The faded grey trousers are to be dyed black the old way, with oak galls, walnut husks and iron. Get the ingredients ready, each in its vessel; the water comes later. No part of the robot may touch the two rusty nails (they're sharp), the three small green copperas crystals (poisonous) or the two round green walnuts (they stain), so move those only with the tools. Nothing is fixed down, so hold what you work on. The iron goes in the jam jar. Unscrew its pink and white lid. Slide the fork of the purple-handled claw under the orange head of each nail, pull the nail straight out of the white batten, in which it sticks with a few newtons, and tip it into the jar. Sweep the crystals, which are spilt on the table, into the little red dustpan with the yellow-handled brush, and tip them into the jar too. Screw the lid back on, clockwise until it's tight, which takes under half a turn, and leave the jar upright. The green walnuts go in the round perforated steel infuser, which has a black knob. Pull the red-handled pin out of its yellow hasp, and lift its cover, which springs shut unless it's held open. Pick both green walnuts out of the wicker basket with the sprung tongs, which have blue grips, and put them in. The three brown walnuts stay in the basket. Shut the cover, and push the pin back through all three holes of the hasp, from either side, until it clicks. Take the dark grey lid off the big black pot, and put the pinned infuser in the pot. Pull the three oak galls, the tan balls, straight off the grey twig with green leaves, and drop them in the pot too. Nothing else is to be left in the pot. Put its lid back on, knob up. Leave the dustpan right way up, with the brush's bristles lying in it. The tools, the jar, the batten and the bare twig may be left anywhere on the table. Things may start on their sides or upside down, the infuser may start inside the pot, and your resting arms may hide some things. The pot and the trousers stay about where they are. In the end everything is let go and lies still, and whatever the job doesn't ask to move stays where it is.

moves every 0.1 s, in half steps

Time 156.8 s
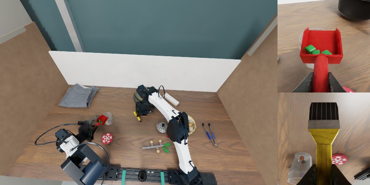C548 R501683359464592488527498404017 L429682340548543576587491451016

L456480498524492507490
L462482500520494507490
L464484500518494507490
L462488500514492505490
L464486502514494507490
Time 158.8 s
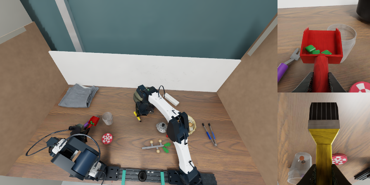C548 R501683359464592488527498404017 L416684338538538584592493461016

L498494500
hold
hold
hold
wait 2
L528512499492500500490
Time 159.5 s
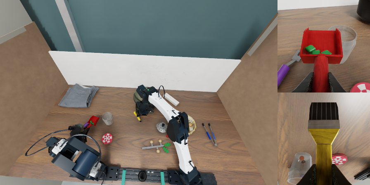C548 R501683359464592488527498404017 L416683338537537585592496461016

L556522499484498499490
L564532495480498493490
L570540492473494485490
L566542495473490489490
L552528499474490493490
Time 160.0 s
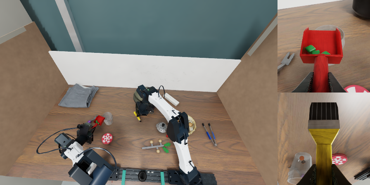C548 R501683359464592488527498404017 L427682339536543583592501460016

L530516502472488493490
L510516505468490496490
L504514506468490502490
L495508510468492510490
L493508510465492512490
